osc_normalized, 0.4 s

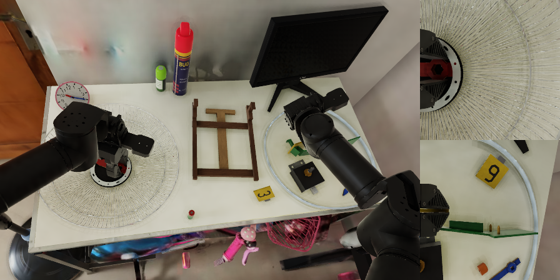R 550 -527 74, 8 -45 -89, -97 -23 3, 5. L 525 94 24, 0 -1 -100, -90 43 0, 31. Camera 158 -11 893, 44 -20 -87, -15 -98 14

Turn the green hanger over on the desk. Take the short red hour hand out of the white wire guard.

[0.011, 0.016, 0.014, -0.001, -0.080, 0.011, 1.00, -0.004, 0.000, 0.078, 0.002, 0.001, -0.001, 1.00]
